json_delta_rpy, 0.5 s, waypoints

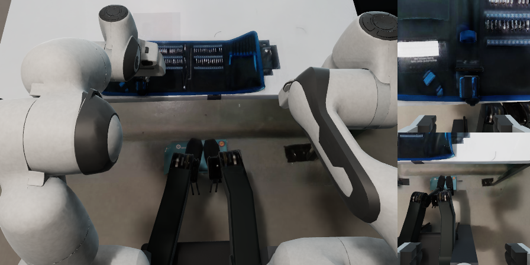R 331 -256 307, 1 2 -100, -1 -100 -2, 78. L 568 210 91, -1 -1 -100, -2 -100 1, 53. Camera -18 29 986, 40 -1 -91, -3 -100 0

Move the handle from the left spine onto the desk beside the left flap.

{"left": {"position": {"x": 21.1, "y": -5.6, "z": -26.3}, "rotation": {"roll": 0.3, "pitch": -0.3, "yaw": 0.5}, "grip": 0.72}}
